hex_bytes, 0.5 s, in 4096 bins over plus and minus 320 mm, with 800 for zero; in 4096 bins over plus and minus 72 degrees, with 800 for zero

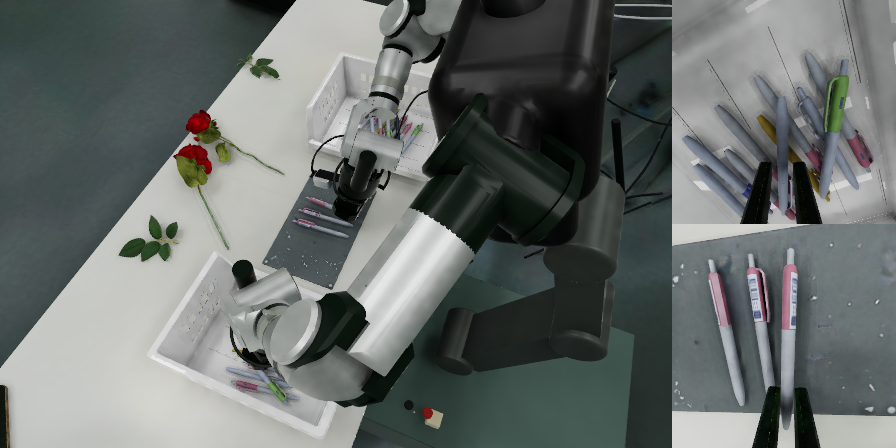R 34 974 677, -16 99 3, 46 5 89, 10. L -123 965 327, 0 100 -1, -74 0 -68, 18. Camera 1007, 0 84 55, 100 0 0

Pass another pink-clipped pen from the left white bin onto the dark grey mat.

81680D8217D5826800FFF800802815800800800CC5
